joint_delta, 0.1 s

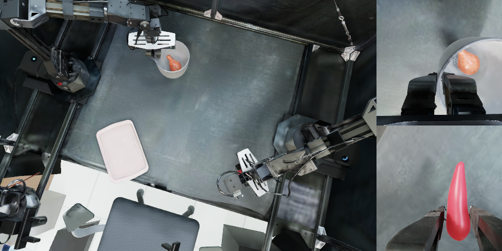R joints 44 -15 51 -3 38 5, -185 -261 63, -17 21 -96, 75 66 0, 20. L joints 23 0 17 0 69 -84, 127 143 133, 1 -4 -100, 27 -96 4, 5. Camera -234 -83 960, 18 5 -98, 28 -96 0

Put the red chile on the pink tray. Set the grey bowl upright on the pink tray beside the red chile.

R421607346522567393480 L439411582500517512495
